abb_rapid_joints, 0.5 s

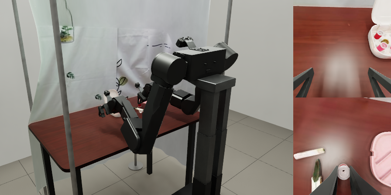R joints -29 -4 11 -72 -2 -2 65, 577 -96 33, 58 10 -81, 18 -98 0, 19. L joints 7 -18 -10 106 15 14 -60, 465 245 85, 77 0 -64, 0 -100 0, 97. Camera -768 982 699, 72 -61 -34, -65 -76 0
T_ROB_R: MoveAbsJ [-28.8,-3.6,11.4,-71.6,-1.8,-1.7,64.6], vmax, fine, tool0;
T_ROB_R: g_MoveTo 19.1;
T_ROB_L: MoveAbsJ [7.2,-17.7,-10.2,106.2,14.8,14.2,-60.1], vmax, fine, tool0;
T_ROB_L: g_MoveTo 97.1;

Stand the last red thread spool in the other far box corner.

T_ROB_R: MoveAbsJ [-32.6,-3.7,14.2,-74.5,-5.2,1.2,71.3], vmax, fine, tool0;
T_ROB_R: g_MoveTo 6.8;
T_ROB_L: g_MoveTo 100.0;
